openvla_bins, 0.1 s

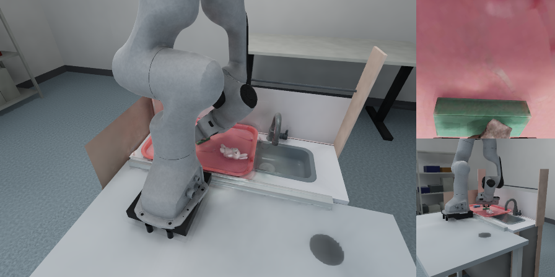R -18 -16 853, -48 38 79, -70 39 -61, 29. Camera 541, 0 -80 -60

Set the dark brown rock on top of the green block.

128 128 128 128 128 128 89
